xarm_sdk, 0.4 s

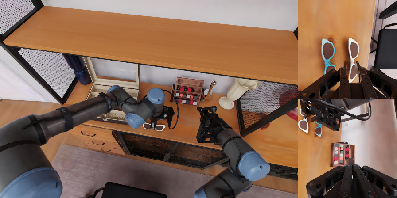R 574 -246 265, 81 39 -44, 47 3 88, 0. L 553 -37 42, -1 0 -100, -100 -5 1, 25. Camera 217 -73 855, 52 10 -85, 19 -98 0
right.set_servo_cartesian([573.7, -245.7, 265.0, 116.5, -9.1, 110.9])
right.set_gripper_position(4)
left.set_servo_cartesian([553.5, -37.3, 41.8, 179.6, 0.1, -87.2])
left.set_gripper_position(243)

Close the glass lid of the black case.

right.set_servo_cartesian([573.6, -245.7, 265.2, 116.4, -9.2, 111.0])
right.set_gripper_position(2)
left.set_servo_cartesian([554.7, -37.4, 65.1, 179.8, 0.1, -87.2])
left.set_gripper_position(242)
